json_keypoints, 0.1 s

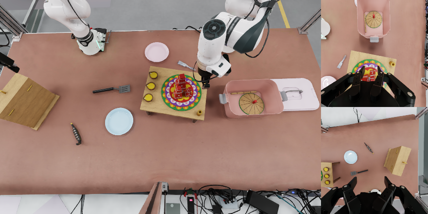R 515 -578 514, 0 3 -100, -12 -99 -3, 89. L 473 241 306, 2 14 -99, 100 1 2, 45. Camera 869 35 1046, -34 -2 -94, 0 100 -2
{"right": {"points": [514.8, -582.0, 633.7, 521.9, -523.8, 515.7, 508.3, -631.9, 511.9]}, "left": {"points": [470.4, 223.9, 424.7, 505.3, 240.9, 306.5, 439.9, 240.6, 305.2]}}

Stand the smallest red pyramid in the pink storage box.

{"right": {"points": [514.8, -582.1, 633.7, 521.8, -523.8, 515.7, 508.3, -631.9, 511.9]}, "left": {"points": [474.1, 194.0, 437.0, 505.6, 201.1, 316.9, 440.8, 200.9, 317.4]}}
